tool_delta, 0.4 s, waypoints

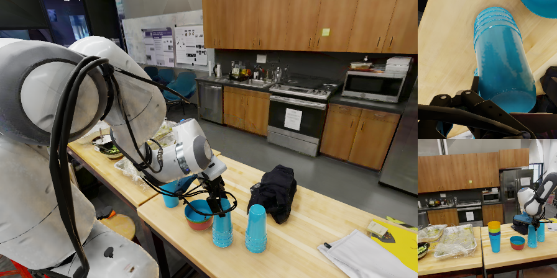R 21 562 585, 32 94 -5, 17 0 99, 79. Camera 706, -2 45 90, 100 6 0

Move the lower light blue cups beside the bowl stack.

R492484467500501500501
